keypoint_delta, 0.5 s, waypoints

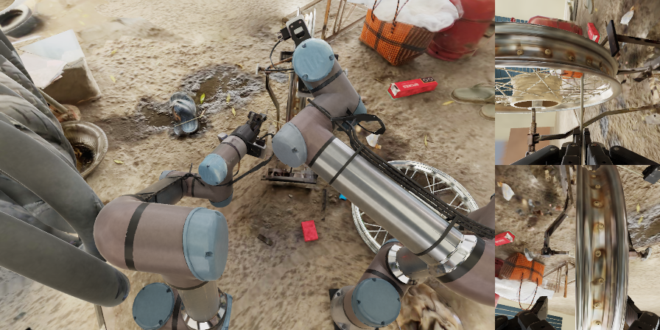R 171 548 704, 16 59 79, -99 4 16, 88. L 48 762 667, 47 24 85, -8 97 -23, 5. Camera 1092, 0 85 53, 100 0 0

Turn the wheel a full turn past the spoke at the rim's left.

R492450515499466519508466519 L500500500500494501500505499
